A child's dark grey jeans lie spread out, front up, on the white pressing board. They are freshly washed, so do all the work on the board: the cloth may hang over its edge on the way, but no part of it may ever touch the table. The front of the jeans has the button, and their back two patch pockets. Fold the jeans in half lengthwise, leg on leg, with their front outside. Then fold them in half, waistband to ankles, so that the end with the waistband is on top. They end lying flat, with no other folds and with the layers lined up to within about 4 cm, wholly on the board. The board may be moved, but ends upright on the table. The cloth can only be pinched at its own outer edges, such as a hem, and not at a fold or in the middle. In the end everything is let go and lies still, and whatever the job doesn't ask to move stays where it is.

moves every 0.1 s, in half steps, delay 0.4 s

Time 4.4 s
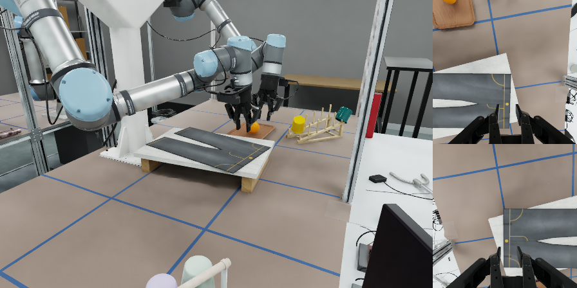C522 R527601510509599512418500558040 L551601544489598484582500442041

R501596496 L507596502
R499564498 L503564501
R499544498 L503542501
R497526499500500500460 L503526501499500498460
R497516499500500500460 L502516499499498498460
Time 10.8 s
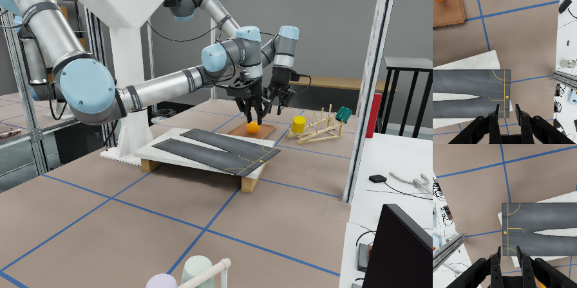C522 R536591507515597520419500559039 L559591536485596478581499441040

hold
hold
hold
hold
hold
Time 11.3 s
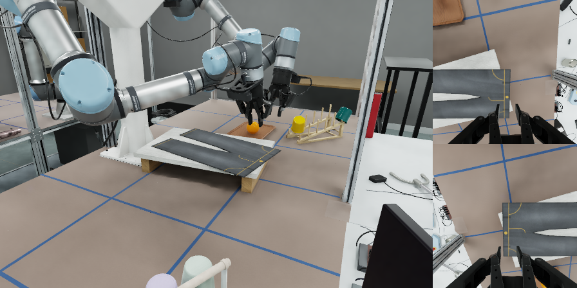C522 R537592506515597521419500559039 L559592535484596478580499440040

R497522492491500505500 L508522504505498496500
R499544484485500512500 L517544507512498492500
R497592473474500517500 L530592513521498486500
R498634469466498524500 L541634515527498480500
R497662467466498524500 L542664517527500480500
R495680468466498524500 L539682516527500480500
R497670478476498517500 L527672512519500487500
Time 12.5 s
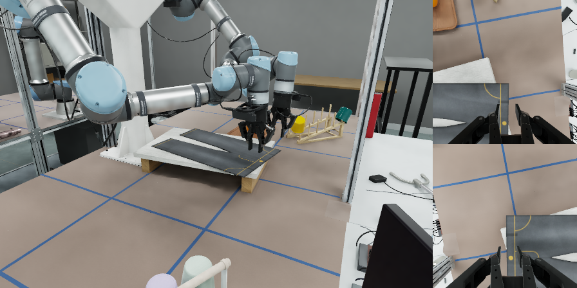C522 R537617499502600502420500560039 L565617537494600492581500441040

R500526506500498500460 L501526502500500500460
R500516506500498500460 L501516502500500500460
R500508506500498500460 L501508502500500500460
R500504506 L503504501
R501502508500498500472 L503502501500500500471
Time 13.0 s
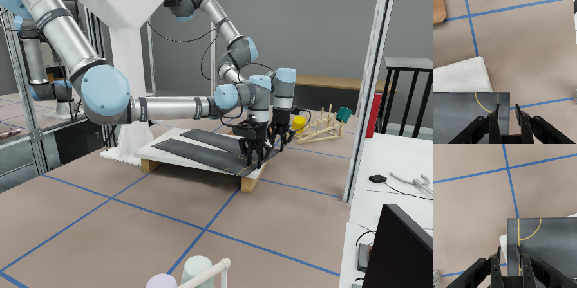C522 R536631498499600499420500560039 L566631538496600494581500441040

R501502508500498500487 L503502501500500500487
R501502508500500500488 L502500499500500500488
R500502506500500500488 L500500500500500500488
R499500504500500500488 L500500500500500500488
hold
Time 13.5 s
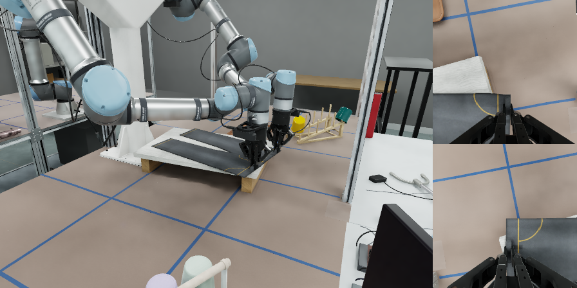C522 R536632498499600499420500560012 L566632538496600494580500441012

hold
hold
hold
R497488499 L498488501
R497478499 L498476501
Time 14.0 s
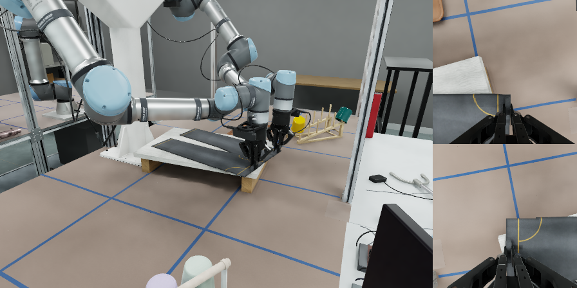C522 R537632499499600499419500559012 L566633538496600494580500441012

R492446503499500498490 L493446505499500498490
R491418503499500496490 L493418509
R483378506495500491490 L487380517495500493490
R478348510492500488490 L481350524492500490490
R467314514488500483490 L473316533488498483490
R458290519484500478490 L467292539484498478490
R450272526481500475490 L457272547483498474490
R441260531480500473490 L448260552480498473490
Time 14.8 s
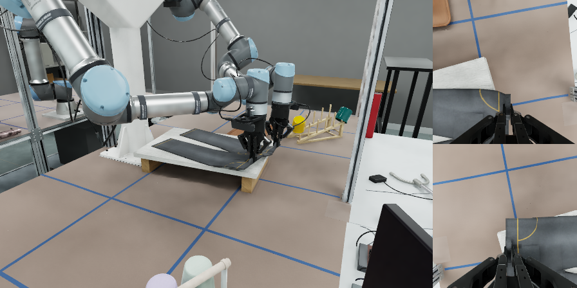C522 R535623501501600498419501559012 L564623538497600493580499440012

R433252538481500475490 L440254559483500474490
R428248542483502476490 L434250561483500476490
R422246550488500483490 L428252567488500483490
R419248553492502488490 L422252569492500488490
R412250558495500493490 L417254573495498493490
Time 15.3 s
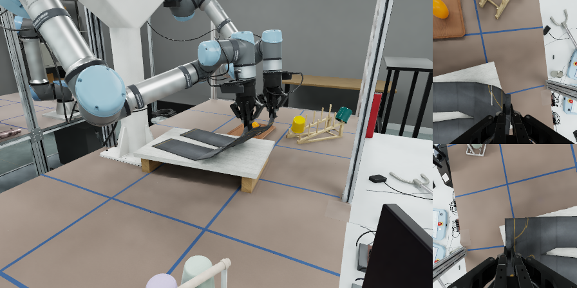C522 R529592505511599490420515558012 L558592543508599485580485441012

R409252561 L410254571
R406260564 L407260574
R403266567 L405268575
R403280567 L405280575
R405290567 L405292573
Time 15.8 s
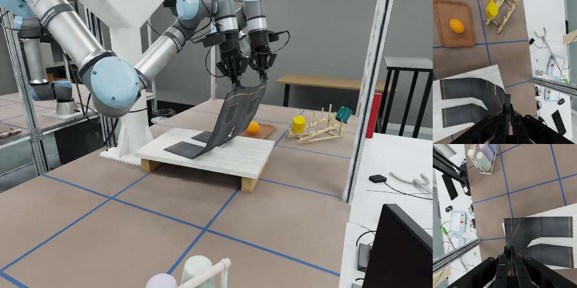C522 R518554513520597484422525557012 L547554552516597480578475443012

R411310562 L412312569
R416328558 L417330565
R427354551 L427356557
R435374544 L437378549
R450404532 L452406538
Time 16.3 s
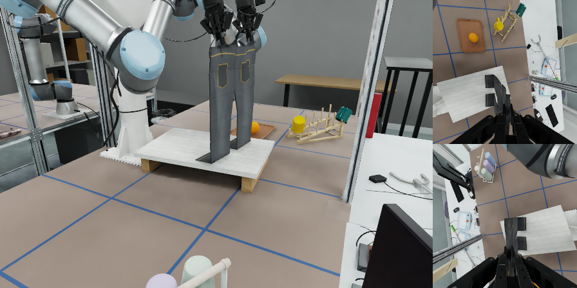C522 R504520524520597484422526557012 L533520562517596479578474443012

R464428523 L464430529
R477454514 L477456519
R488472508 L487474511
R495486504 L494486506
R498492501 L497492503
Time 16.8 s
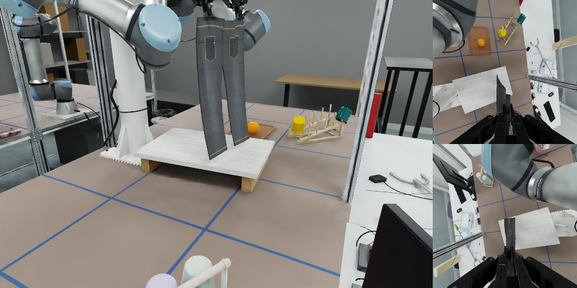C522 R493499532520597484422526557012 L523499570517596479578474443012

R500496500 L499496503
hold
hold
hold
hold
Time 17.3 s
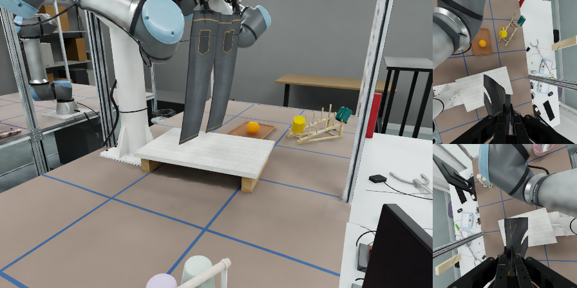C522 R491495533520597484422526557012 L520495572517596479578474443012

hold
hold
hold
hold
R500500494499494498490 L500500494500506500490
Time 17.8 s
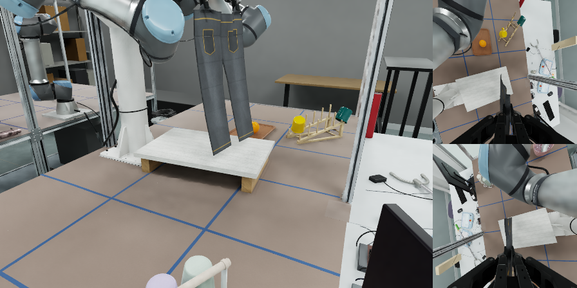C522 R491494533520597484422526557012 L520494572517596479578474443012

R501500489499488498490 L502502489499510498490
R502502474499468498490 L503502472497524497490
R503504459497452497490 L505504458495534493490
R506504445497430497490 L503508435491550493490
R509504433496412495490 L501510417490562489490
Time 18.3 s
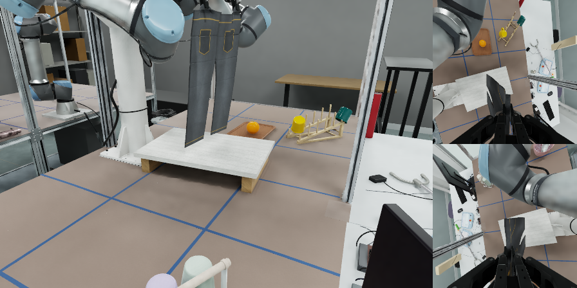C522 R491494533521597484422526557012 L520494572517596479578474443012

R514506430497394492490 L496510396485576488490
R517506426499380490490 L491512381483584489490
R519506432501370489490 L482512367482592489490
R519506438502362489490 L476512356480596490490
R517504452502360489490 L466512351478598493490
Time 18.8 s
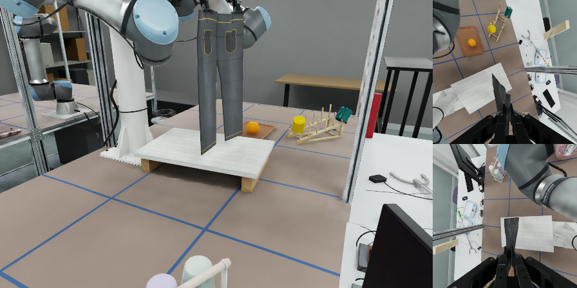C522 R491495527526596490410528533012 L521494565516595472564469429012

R516504461504360488490 L458512347477598495490
R510504475505366490490 L451512352476594498490
R507504483507372491490 L444512356477590500490
R502504493508386493490 L443510372479580501490
R499504498508398493490 L444508386482572502490
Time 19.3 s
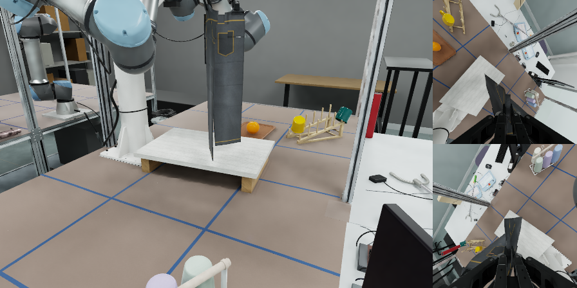C522 R494496518530595510410532469012 L518495544504591458523458412012

R501514508507422495490 L456516420486556503490
R501522516505440496490 L467524448491542503490
R511548538504462499490 L487548494496528501490
R520572559504478499490 L505570532498516501490
R533602588504488499490 L525600574502508499490
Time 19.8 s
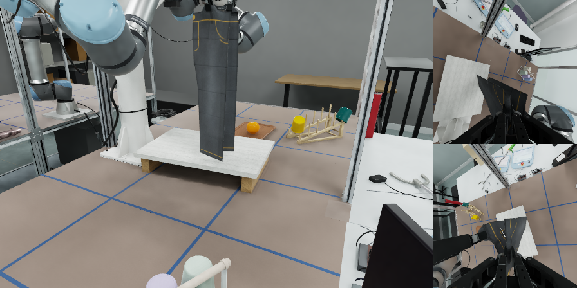C522 R495496515521593530448537423012 L511497524483585451484448416012

R542624610504496499490 L537622606
R550640633506498498490 L548638632504502499490
R556650650 L553648649
R559656664506500498490 L558654662506500498490
R561658671506500498490 L561656670506500498490
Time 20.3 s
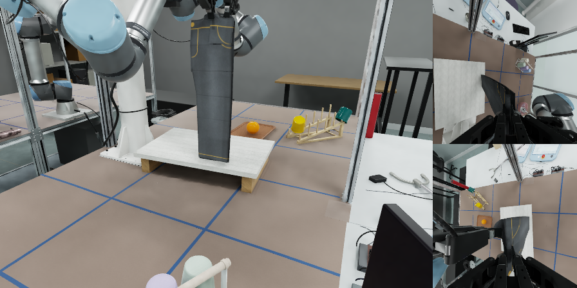C522 R497504522515592536465539415012 L509505524476584451472446421012

R563660675506500498490 L562656673506500498490
R563662675506500498490 L563656675506500498490
R562664673506500498490 L562656673506500498490
R561664671506500498490 L561656671506500498490
R556658663506500498490 L558652662506500498490
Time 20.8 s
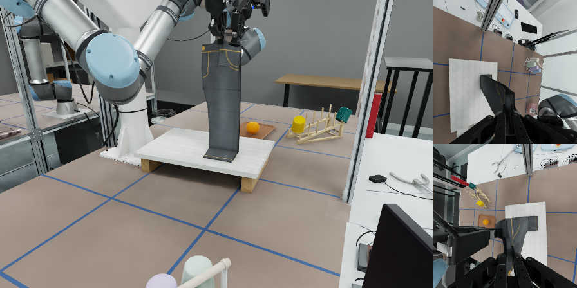C522 R506525544516591538466542415012 L518527546476585453471448420012

R553654653506500498490 L555650652
R546640632 L546638632506500498490
R538628616 L539626613
R529602590504500499490 L528600588
R521580567 L520578565
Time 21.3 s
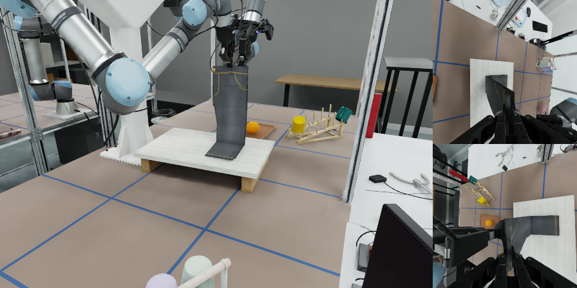C522 R516549569517590541467544417012 L527550571477587456471450418012

R513552544 L512552542
R507532527 L507532525
R503518516 L505520513
R501508508 L502512506
R500504506 L501508504
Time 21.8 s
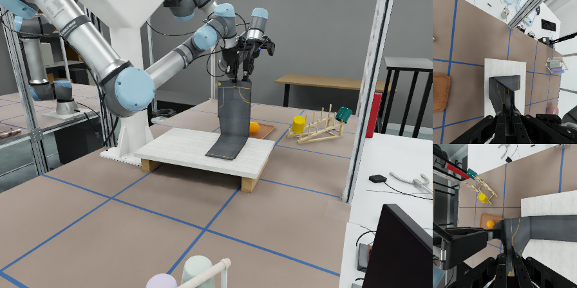C522 R522567585518589543467546418012 L533567587478588457470452417012

R499502504 L501506502
hold
hold
hold
hold
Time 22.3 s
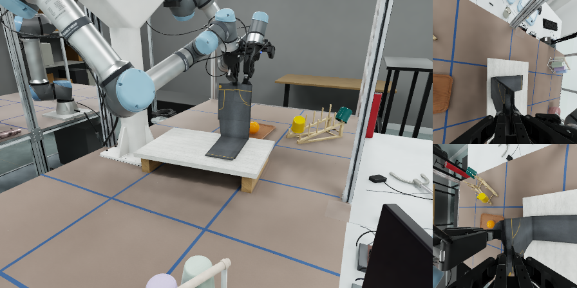C522 R522570587518589543467547418012 L534570589478588457470452417012

hold
hold
hold
hold
hold
